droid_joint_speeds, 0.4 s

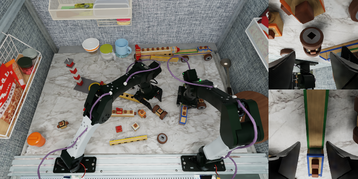R joints 9 92 55 -36 5 23, 297 -259 33, 30 -4 -95, -24 -97 -3, 54. L joints -46 138 126 -75 14 -91, 289 -92 72, -13 -22 -97, 71 -70 7, 69. Camera -117 3 859, 54 1 -84, -1 -100 -2

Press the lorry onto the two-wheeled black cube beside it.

[0.00, -0.01, -0.01, 0.01, 0.00, 0.00, 0.37, 0.00, 0.00, 0.00, 0.00, 0.00, 0.00, 0.18]
